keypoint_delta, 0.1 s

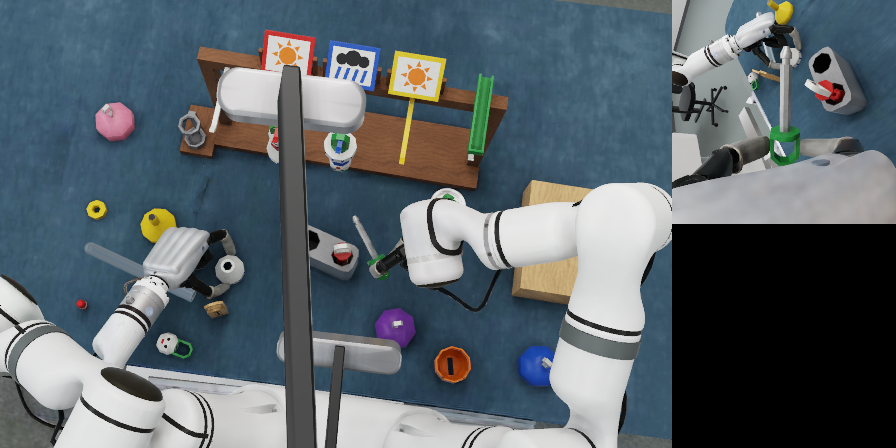R 64 1169 252, -74 66 -16, 50 69 52, 25, tips -1 94 124, -16 117 151, -14 79 81, -30 80 71, -46 83 61. L -178 1342 285, 75 65 -10, 13 0 99, 45, tips 2 85 131, 20 126 149, 18 80 81, 34 81 71, 54 79 71. Camera 1354, 0 97 26, 100 0 0

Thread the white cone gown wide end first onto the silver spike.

R491494506516524523493488497t500500500i500500500 L500500500494500455506500545
